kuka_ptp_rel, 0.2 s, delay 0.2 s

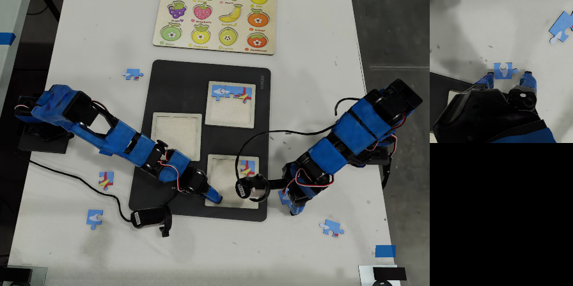R joints -39 -5 34 60 70, -129 -183 30, -1 3 -100, -95 -32 1, 46. L joints 22 53 -17 -6 3, -152 -41 28, -33 -80 -50, 19 46 -87, 2. Camera -266 -31 681, 33 1 -94, 7 -100 2

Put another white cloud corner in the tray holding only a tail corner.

R: PTP_REL {A1 -0.15, A2 0.92, A3 1.78, A4 -2.85, A5 -0.15}
R: GRIP(45.6)
L: PTP_REL {A1 0.00, A2 -0.06, A3 0.03, A4 0.04, A5 0.00}
L: GRIP(1.4)
